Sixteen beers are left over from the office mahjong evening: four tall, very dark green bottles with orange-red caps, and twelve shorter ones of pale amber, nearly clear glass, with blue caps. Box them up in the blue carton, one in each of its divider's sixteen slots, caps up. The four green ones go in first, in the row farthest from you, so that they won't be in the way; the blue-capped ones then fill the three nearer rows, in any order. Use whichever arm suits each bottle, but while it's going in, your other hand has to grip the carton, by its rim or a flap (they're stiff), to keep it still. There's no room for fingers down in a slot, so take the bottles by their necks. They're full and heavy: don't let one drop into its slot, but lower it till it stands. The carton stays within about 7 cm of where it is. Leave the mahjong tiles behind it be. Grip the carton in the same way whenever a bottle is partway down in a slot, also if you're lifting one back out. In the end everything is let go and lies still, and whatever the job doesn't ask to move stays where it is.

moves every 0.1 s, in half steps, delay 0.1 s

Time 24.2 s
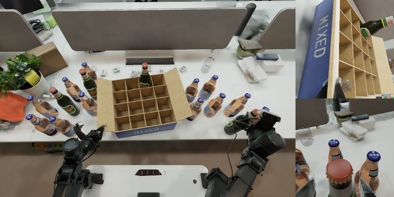C561 R620662321541530586590500457055 L443687314542535584556417506004

R514504522503504498495
R509498511504504499460
R507496503503504501460
R503494501503502501462
R501496502502500499472
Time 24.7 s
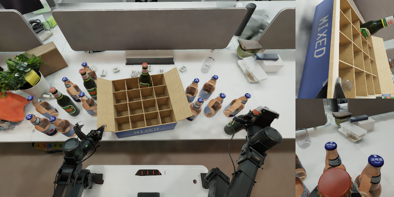C561 R622664325543529586590500456029 L443687314542535584556417506004

R501496502502500499472
R501496502502500499472
R501458502512500492490
R501422502520500487490
R494392502518498488490
R486364504517496489490
R472332509517490486490
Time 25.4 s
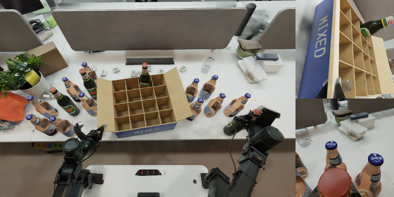C561 R621661324542532585589502455029 L443687314542535584556417506004

R458322513519486485490
R446332517517482486490
R440346518514478488490
R436354519513478491490
R432352521515478490490
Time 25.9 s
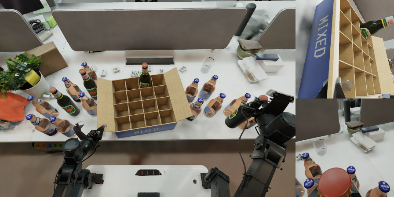C561 R611635328532532589594501466029 L443687314542535584556417506004

R429350523518476491490
R432350524518478491490
R431356527519478492490
R430360528519478492490
R431376530518478495490
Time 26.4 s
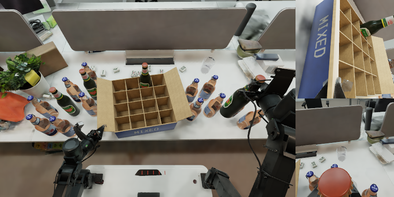C561 R594612335514533593599501485029 L443687314542535584556417506004

R435388529518480495490
R442406529519484497490
R446414531519486497490
R447422533519486497490
R444426535522486497490
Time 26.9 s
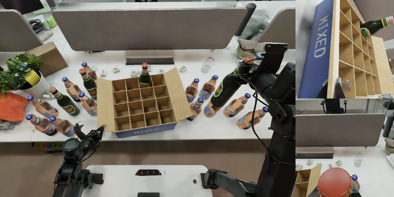C561 R578599345498535594600501502029 L443687314542535584556417506004

R444434538523486499490
R445438540522486500490
R446444541523488502490
R447448540524490500490
R447450540526490502490
